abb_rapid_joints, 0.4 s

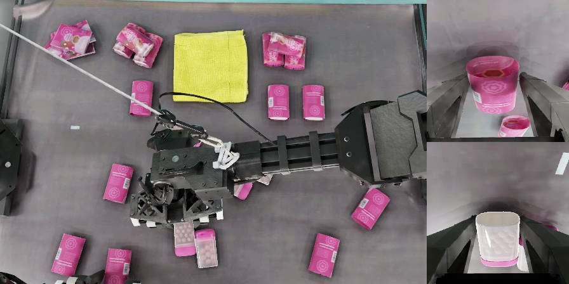R joints 4 49 -32 16 76 85, -98 61 18, -26 -7 -96, 9 -99 5, 34. L joints -44 21 15 18 70 42, -196 175 24, 39 -1 -92, 8 100 2, 41. Camera -169 6 806, 28 1 -96, 2 -100 0
T_ROB_R: MoveAbsJ [4.1,49.2,-31.6,15.9,75.8,85.0], vmax, fine, tool0;
T_ROB_R: g_MoveTo 33.7;
T_ROB_L: MoveAbsJ [-43.9,21.4,14.8,18.1,70.2,42.1], vmax, fine, tool0;
T_ROB_L: g_MoveTo 41.2;

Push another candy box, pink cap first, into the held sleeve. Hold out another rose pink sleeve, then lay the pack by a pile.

T_ROB_R: MoveAbsJ [-1.9,26.8,-2.0,15.8,59.3,111.5], vmax, fine, tool0;
T_ROB_R: g_MoveTo 22.9;
T_ROB_L: MoveAbsJ [-35.4,7.5,24.6,25.6,62.9,71.6], vmax, fine, tool0;
T_ROB_L: g_MoveTo 29.7;
